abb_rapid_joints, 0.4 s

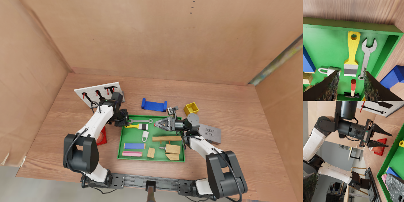R joints 14 96 39 55 -77 72, 291 -8 214, -3 100 -1, 26 0 -97, 96. L joints -5 101 75 -60 15 -100, 328 180 93, 2 -27 -96, 100 9 -1, 37. Camera 62 10 881, 48 3 -87, 8 -100 1
T_ROB_R: MoveAbsJ [14.0,96.5,38.7,54.8,-77.5,72.2], vmax, fine, tool0;
T_ROB_R: g_MoveTo 96.0;
T_ROB_L: MoveAbsJ [-4.8,100.8,75.2,-60.3,15.3,-99.8], vmax, fine, tool0;
T_ROB_L: g_MoveTo 36.6;

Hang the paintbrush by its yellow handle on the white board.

T_ROB_R: g_MoveTo 97.2;
T_ROB_L: MoveAbsJ [-8.9,103.3,74.3,-57.7,14.1,-100.9], vmax, fine, tool0;
T_ROB_L: g_MoveTo 36.4;
